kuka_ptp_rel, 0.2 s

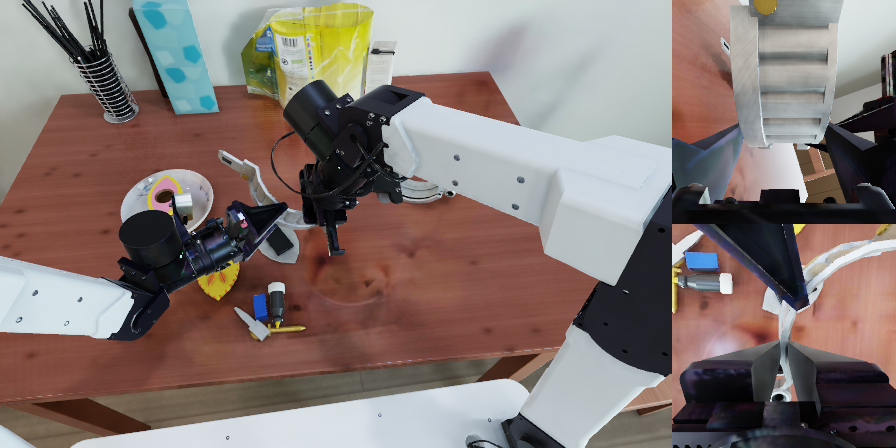R joints 36 101 87 -52 -2 124, 324 -35 168, 29 30 -91, 95 3 31, 6. L joints -32 101 32 63 27 -63, 334 16 154, 54 -84 -10, -29 -30 91, 62. Camera -35 -37 623, 59 -6 -80, -11 -99 0

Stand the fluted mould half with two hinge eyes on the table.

R: PTP_REL {A1 -0.02, A2 0.06, A3 0.10, A4 -0.04, A5 -0.02, A6 -0.16}
R: GRIP(0.0)
L: PTP_REL {A1 0.00, A2 0.00, A3 0.00, A4 0.08, A5 -0.08, A6 0.00}
L: GRIP(74.4)
